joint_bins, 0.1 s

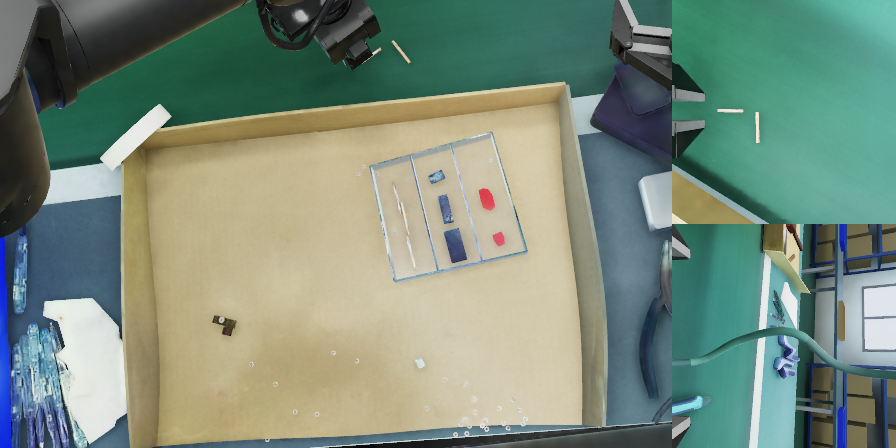R joints 17 -10 3 -106 -8 10 4, 464 -217 122, 95 16 -27, 17 -99 0, 107. L joints -81 12 -112 -64 75 62 -11, 470 90 48, 1 0 -100, -87 -49 0, 15. Camera 152 -16 854, 16 17 -97, -9 -98 -18

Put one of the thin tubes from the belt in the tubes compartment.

128 128 128 128 128 128 128 255 129 128 128 129 128 127 128 34
